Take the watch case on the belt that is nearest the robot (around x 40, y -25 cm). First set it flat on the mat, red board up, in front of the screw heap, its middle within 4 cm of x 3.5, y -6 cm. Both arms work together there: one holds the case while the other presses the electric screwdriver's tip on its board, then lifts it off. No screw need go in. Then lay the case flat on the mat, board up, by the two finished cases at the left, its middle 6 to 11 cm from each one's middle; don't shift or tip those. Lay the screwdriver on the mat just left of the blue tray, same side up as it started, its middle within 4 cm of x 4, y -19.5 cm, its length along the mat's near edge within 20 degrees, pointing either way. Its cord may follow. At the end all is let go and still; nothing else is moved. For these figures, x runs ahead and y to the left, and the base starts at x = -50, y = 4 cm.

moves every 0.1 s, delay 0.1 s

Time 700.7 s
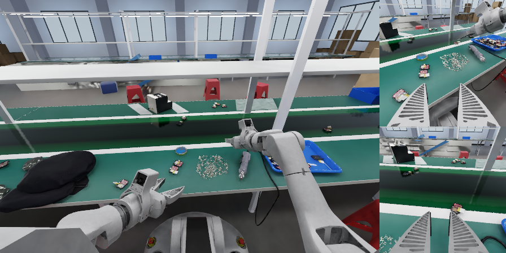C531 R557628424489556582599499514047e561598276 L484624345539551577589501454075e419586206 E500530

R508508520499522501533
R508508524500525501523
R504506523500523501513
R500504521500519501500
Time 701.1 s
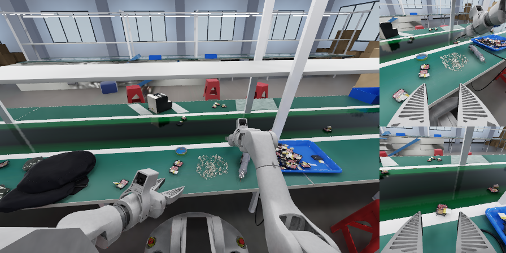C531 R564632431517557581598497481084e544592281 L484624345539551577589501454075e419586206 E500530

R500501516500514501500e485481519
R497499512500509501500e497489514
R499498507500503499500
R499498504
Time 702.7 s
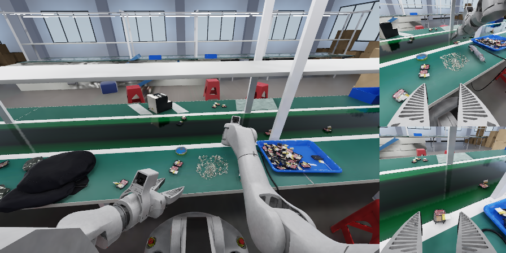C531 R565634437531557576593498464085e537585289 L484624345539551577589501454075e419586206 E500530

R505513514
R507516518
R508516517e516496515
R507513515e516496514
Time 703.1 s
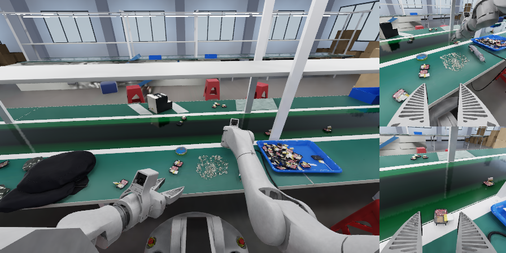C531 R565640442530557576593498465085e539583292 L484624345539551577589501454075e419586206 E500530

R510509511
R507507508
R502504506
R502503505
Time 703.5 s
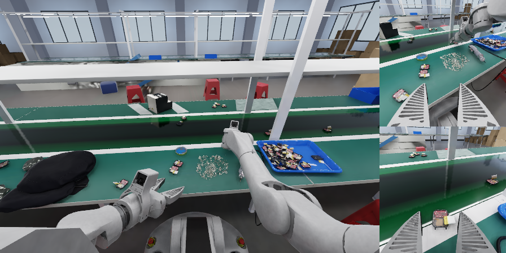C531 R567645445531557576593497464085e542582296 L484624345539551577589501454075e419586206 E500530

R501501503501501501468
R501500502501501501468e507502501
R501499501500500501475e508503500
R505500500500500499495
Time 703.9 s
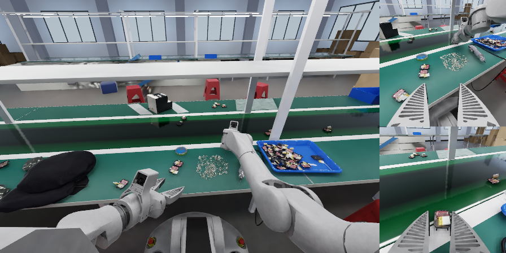C531 R567645446531557576593499464049e543582297 L484624345539551577589501454075e419586206 E500530

R504500500500500499476
R501499500500500500480
R501500500500500500489
R501500500500500500490
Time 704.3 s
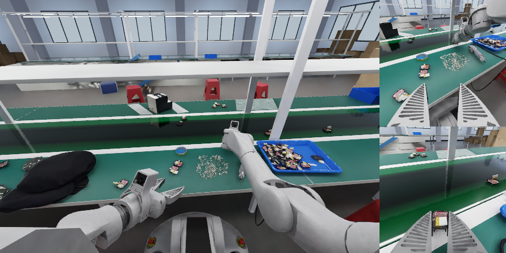C531 R568645446531557576593498464035e544582297 L484624345539551577589501454075e419586206 E500530

R501501500500500500490
hold
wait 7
R499495498 L504501500500502500493
R498490496500498500490 L507501499500504500493
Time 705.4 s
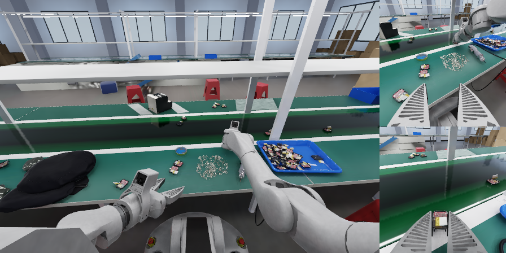C531 R568645446531557576593498464035e544582296 L484624345539551576589501454074e419586207 E500530

R495480492500496500490 L516502497499508501500
R494473488499494500490 L524503496499511501500
R489472478499490500490 L532504494498514501500
R486473469500486499490 L535505494498516501500
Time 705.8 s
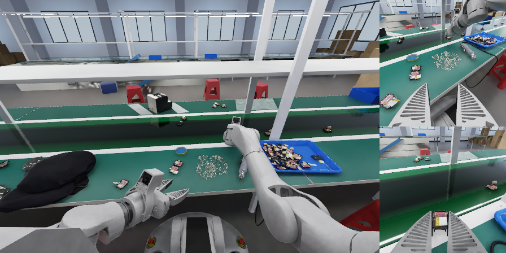C531 R566636443525557578595499470035e547586292 L491626343548553570583500444067e415587212 E500530

R481484455499482499490 L532504495498516501500
R479494445499480499490 L527504496498514501500
R477502437499477498490 L519502498499509501500
R475506433499476498490 L512501500500506501500
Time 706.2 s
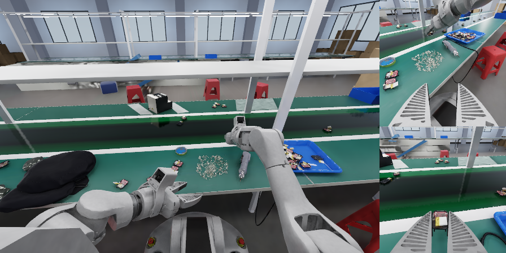C531 R556628426503556583600500496035e558596278 L503627341560555558570499429067e409589225 E500530

R475508431499475498490 L507500499500503500500
R475508432499475498490e564504452 L503500499
R478507433499476498490 L502500499
R478504435500476498490 L502500499
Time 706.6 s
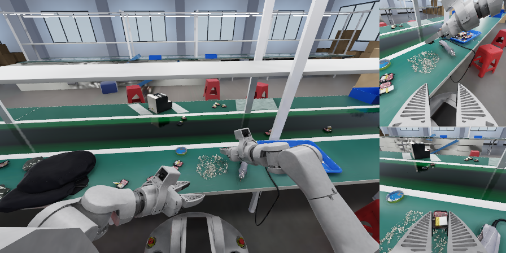C531 R543629400474556578595500531035e579601259 L505628341561556556568499426067e408589228 E500530

R477506437500477498490 L502500499
R478508439500478498490 L502500499
R481514449500483498490
R484519458500487499490
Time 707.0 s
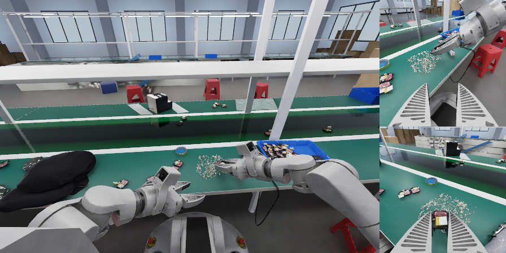C531 R532631376452557567581499559035e597596244 L505628341562556556567499426067e408589228 E500530

R489524471500493499490
R493527480
R497523489
R499518494
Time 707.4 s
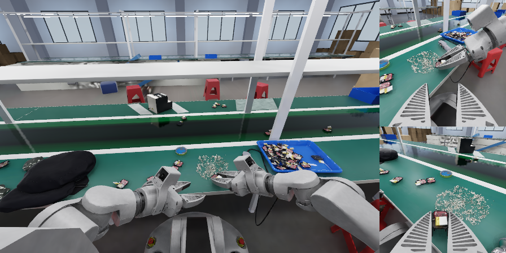C531 R528639366446557562575498566035e602593236 L506628341562556556567499426067e408589228 E500530

R501512498
R501508500
R501504501
R501503501
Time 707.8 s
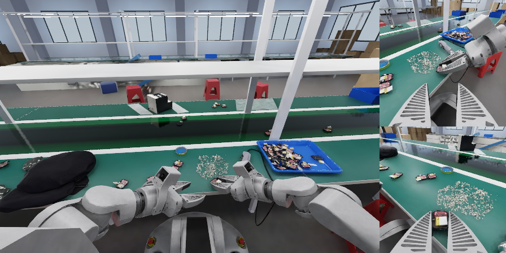C531 R528644364446557562575499566035e601593234 L506628341562556556567499426067e408589228 E500530

R501501501
hold
hold
hold
R500501500500500500540
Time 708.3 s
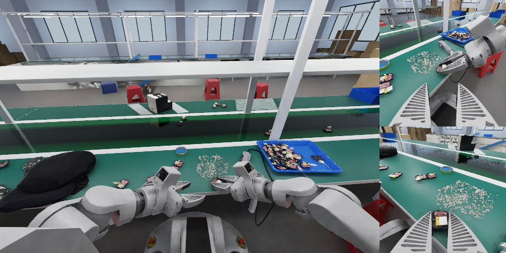C531 R528644365446557562575498566035e601593234 L506628341562556556567499426067e408589228 E500530

R500500500500500500540
R501496499500500500539
R503492497500500500517
R508484495500499499507
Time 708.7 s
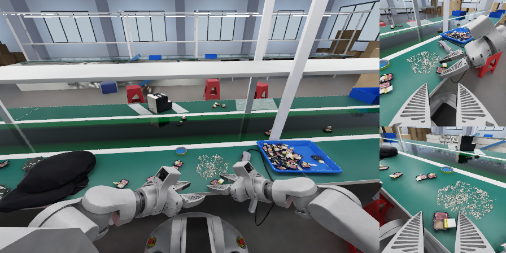C531 R528643364446557563575498566081e602593234 L506628341562556556567499426067e408589228 E500530

R510480492500497498500
R513480494501491494500
R515483497501486491500
R519486506503480487500
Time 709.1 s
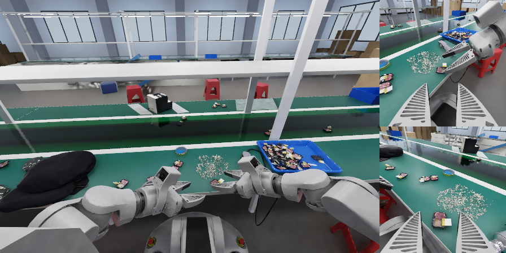C531 R531636362444559558569494572085e608588236 L506628341562556556567499426068e408589228 E500530

R522490512504476484500
R525492517505475483500 L501500501
R526489520506475483500 L502501502
R526486522507474483495 L505501507
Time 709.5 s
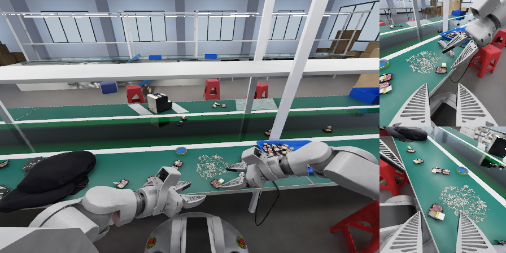C531 R538635362440569540539481590085e619577252 L506628341562556555567499426068e409589229 E500530

R526483524507474483495 L508502511
R525482526507475483500 L511503516501501501500
R523481526507475484500 L513504520
R520481524507474485500 L514504523
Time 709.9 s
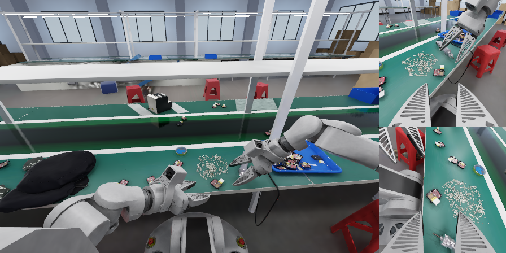C531 R548635366447582522497472596080e621570269 L511629343563555554566498425068e411592234 E500530

R519482523507474485500e490482545 L514503523
R518483522507474485500e494472544 L514503523501500501500
R521480525507474484500 L514503523
R522478527507474484495 L513503522501500501500
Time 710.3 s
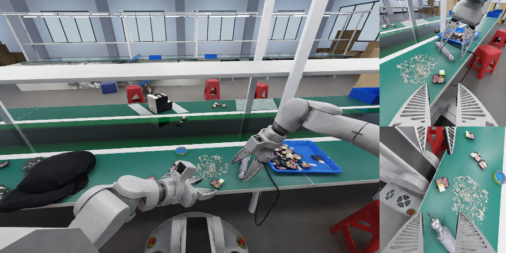C531 R555634370460591508456473586080e618563285 L519632350564556553565498424068e415595244 E500530

R521475529508474485495 L511502520
R520474530508474485500 L506501515
R518479527507475485500 L503500511
R513482527507480489500 L500500507
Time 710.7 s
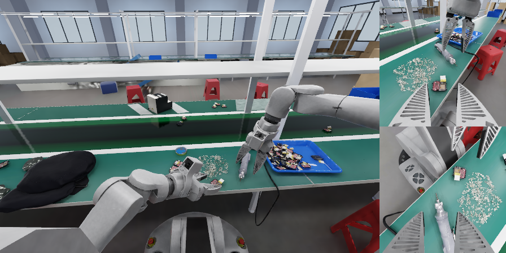C531 R565632375480598502423483562074e615549299 L524633355564555553565499424068e418597251 E500530

R509490521505484492500 L498500505e497498506
R505499512502491495500 L497501503e496498504
R502501508501496497500e495485509 L498501502
R501500505e500486505 L499500502
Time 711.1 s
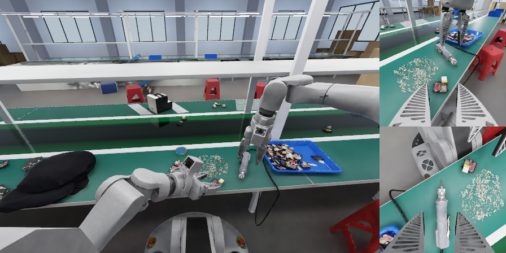C531 R568631381490599504412489545074e610544306 L524633357563556554565499424068e418597252 E500530

R499490508 L499499502
R497493505
R497496502
R498496502
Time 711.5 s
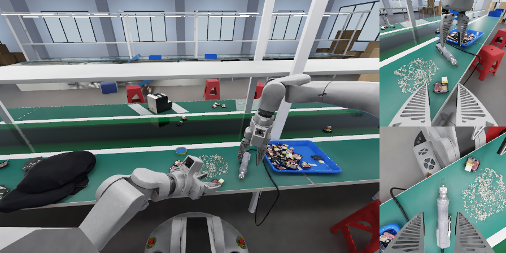C531 R569630382491599504411490544074e610541307 L524633357563556554565499424068e418597252 E500530

R498496502
R498497502
R499498501
hold
hold
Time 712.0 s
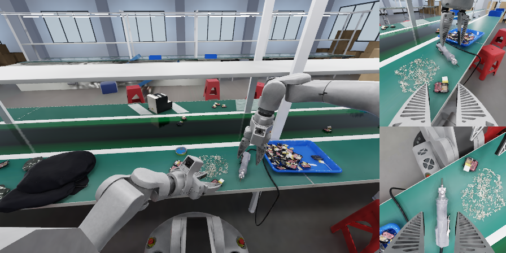C531 R568630383490599505411489545074e610541307 L523633357563556554565500424068e418597253 E500530

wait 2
R499507503 L504505503500501500500
R499513506 L507511506
R500526505500499500488 L511517512
R499535503499498499488e490503507 L514520516
R500535499498499499494e491501506 L511518514501501500500
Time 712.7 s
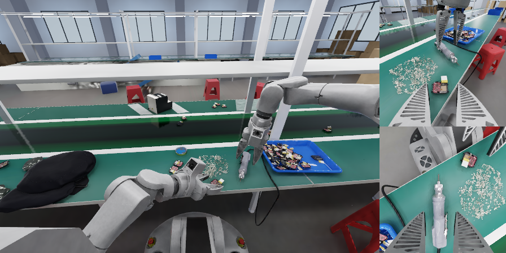C531 R567636385489599505411488545065e608543308 L527638359564556553564499423068e419597255 E500530

R499522504 L508513511
R499514502 L505509507
R502514497 L504506505
R503509496500499499491 L501502503500500500492
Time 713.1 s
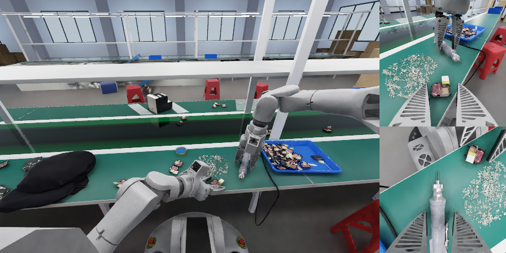C531 R566643387489599505411488545061e605543310 L530644362564556552563499423068e422598258 E500530

R503507496500499499491e501494501 L500500502500499500492
R503505497499499499486e501492502 L500500501500499500487
R501498502500500499492 L500500501500500500492
R500498501500500499471 L500501500500500500476
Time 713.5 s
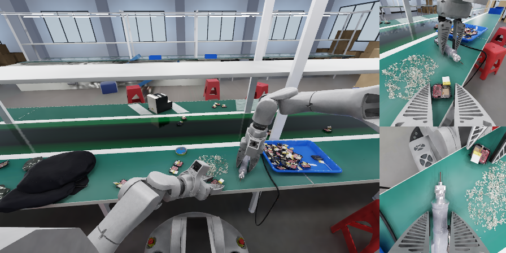C531 R567645386489599505411488544045e606542310 L530644363564556553564499423052e422598258 E500530

R502501498500500499476 L500500500500500500481
R501502499500500500485 L499500500500500500490
R501501499500500500485 L500500500500500500491
R501501499500499500485 L500501500500500500491
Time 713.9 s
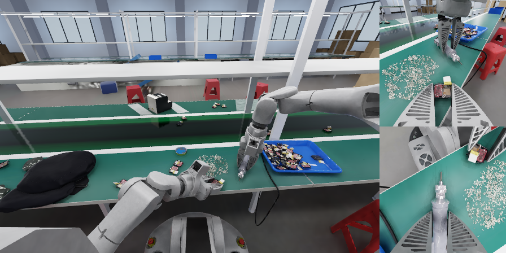C531 R566645386490599505411488544034e606542310 L530644363564556553564499423040e422598258 E500530

R502501499
R502501499
R502501499
R501501499
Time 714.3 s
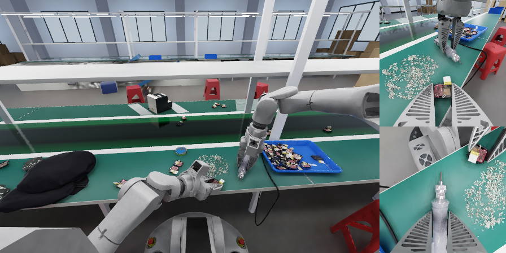C531 R566645386489599505411488544034e606542310 L530644363564556553564499423040e422598258 E500530

R501501499
R501501499
R501501499
R502501499
R501501499
hold
R501497499
R501492499
R498482502501498500490
R493474506503496501490
R485471512508490503490
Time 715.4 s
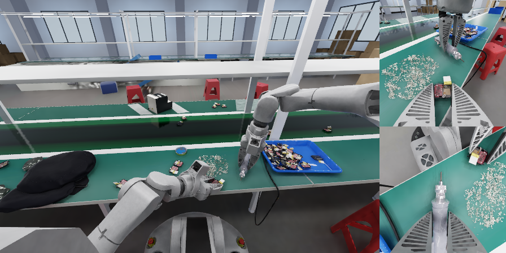C531 R567642385490599505410489542034e607540310 L530644363564556553564499423040e422598258 E500530

R479471517512485504490
R472474519515479505490e512486493
R467477520518475505490e512490492
R466479516519474505490
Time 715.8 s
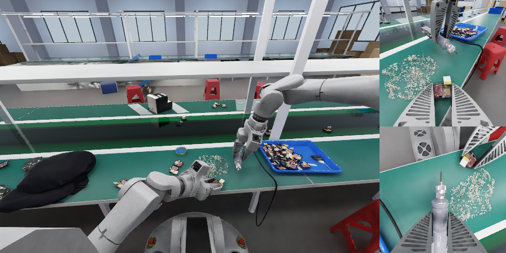C531 R559633392483597519404479517034e611536308 L530644363564556553564499423040e422598258 E500530

R465478514519474506490
R465479511519474506490
R468482506518474506490
R469482502518474506490
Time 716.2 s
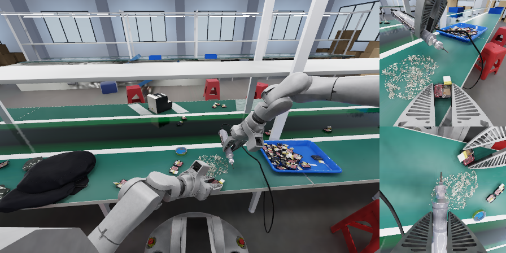C531 R546626398466587535407474473034e616536302 L530644363564556553564499423040e422598258 E500530

R471482501519475506490
R471481500519475507490
R472481499519475507490
R476483496519475507490
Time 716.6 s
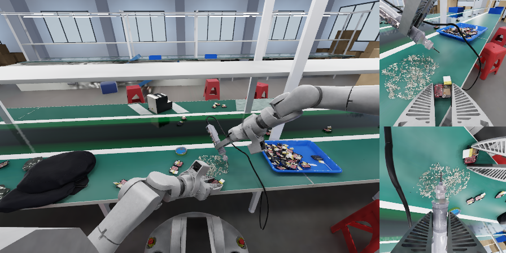C531 R535620398446575539426481436034e621538295 L530644363564556553564499423040e422598258 E500530

R478486492519475507490
R483486484518479511490
R488485478517482515490
R496487466515488521490
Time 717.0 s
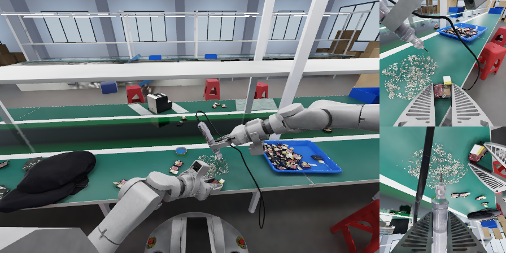C531 R527614393426557535453494412034e625543287 L530644363564556553564499423040e422598258 E500530

R500487457514492526490
R504494452511494526490
R505498453509496525490
R502503465506498520490
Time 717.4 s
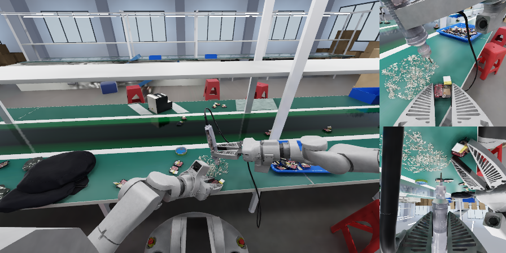C531 R526610377408523532466497406034e628552275 L530644363564556553564499423040e422598258 E500530

R499508473504498514490
R497508486503499507490
R496506494501500503490
R497501500
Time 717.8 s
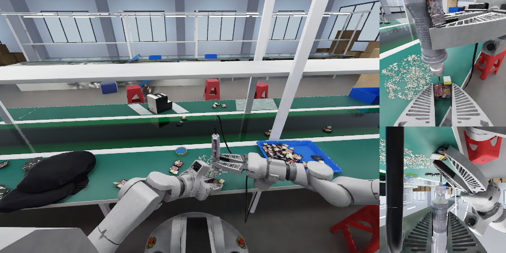C530 R526613367405507531469497405034e625560273 L530644363564556553564499423040e422598258 E500530

R499498502
R500496503
R500495503
R500495503
